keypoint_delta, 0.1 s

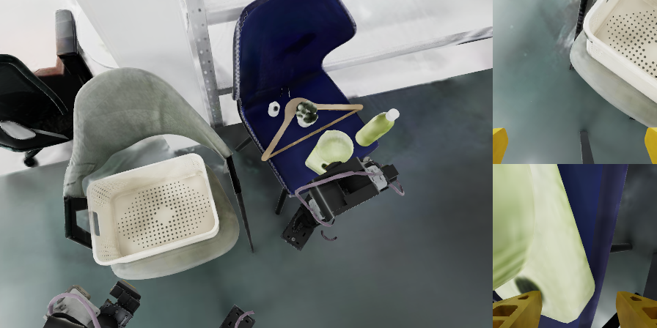R 302 1047 304, -29 85 43, 51 52 -69, 50. L -308 747 -88, -36 89 28, 60 0 80, 94. Camera 1046, 0 95 32, 100 0 0

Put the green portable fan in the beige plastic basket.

R504509497495501496503503490
